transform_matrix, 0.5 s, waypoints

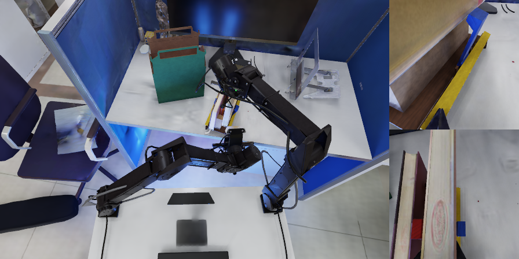R 376 -177 222, 59 -26 -76, -39 -92 1, 19. L 298 -174 39, 97 4 -23, 4 -100 -1, 0. Camera -164 0 858, 50 -2 -86, -3 -100 1
right matrix: 0.704 -0.388 0.595 0.376 -0.291 -0.921 -0.257 -0.177 0.648 0.008 -0.762 0.222; gripper: 0.019
left matrix: 0.234 0.042 0.971 0.298 0.002 -0.999 0.042 -0.174 0.972 -0.008 -0.234 0.039; gripper: 0.000

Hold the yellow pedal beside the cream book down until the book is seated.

right matrix: 0.701 -0.387 0.600 0.378 -0.292 -0.922 -0.254 -0.175 0.651 0.003 -0.759 0.200; gripper: 0.000
left matrix: 0.249 0.044 0.967 0.298 -0.039 -0.998 0.056 -0.165 0.968 -0.052 -0.247 0.022
